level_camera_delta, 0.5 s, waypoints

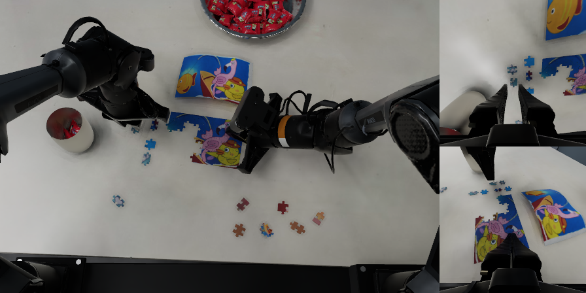R 30 692 295, -66 69 29, 41 1 91, 0. L -167 671 308, 0 100 -1, 96 0 -26, 22. Camera 704, 0 93 36, 100 0 0

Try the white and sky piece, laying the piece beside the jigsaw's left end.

R504505498499500498500 L486484383500399500512
